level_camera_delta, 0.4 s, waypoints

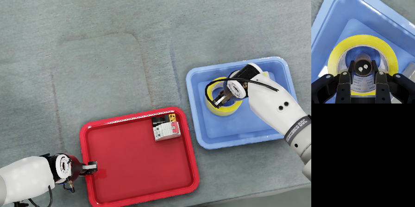R 208 1114 331, -10 99 10, 76 1 65, 33. L -199 1131 105, 26 97 4, 96 -26 13, 18. Camera 1159, 0 96 26, 100 0 0

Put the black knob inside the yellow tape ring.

R500502499500500500467 L502500503500504500482
